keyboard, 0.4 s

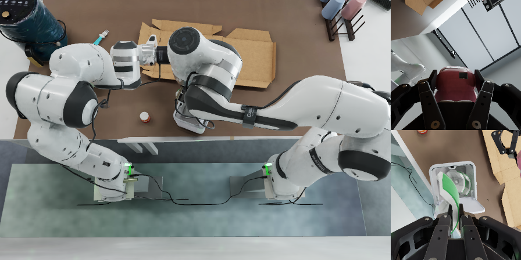R -14 804 368, 3 99 10, 46 -10 88, 11. L 3 910 583, 100 0 -1, 1 -59 80, 64. Camera 1131, 0 96 27, 100 0 0

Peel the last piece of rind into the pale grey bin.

R> a5 f47 s4 q1 x11 L> d2 f4 s3 k9 q1 x40
